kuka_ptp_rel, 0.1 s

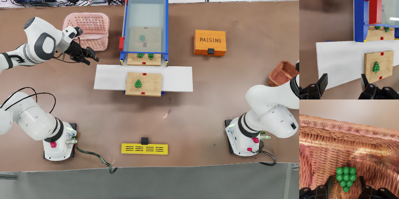R joints -61 17 1 -144 -2 162 -21, 237 -923 23, 0 0 -100, -59 -80 0, 51. L joints -48 -37 26 -161 -22 137 -5, 328 300 268, -3 -53 -85, -5 -85 53, 66. Camera -304 -4 1267, 38 1 -93, -2 -100 -1

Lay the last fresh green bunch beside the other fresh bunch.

R: PTP_REL {A1 0.01, A2 0.06, A3 -0.04, A4 0.02, A5 0.05, A6 0.06, A7 -0.10}
R: GRIP(51.2)
L: GRIP(65.4)
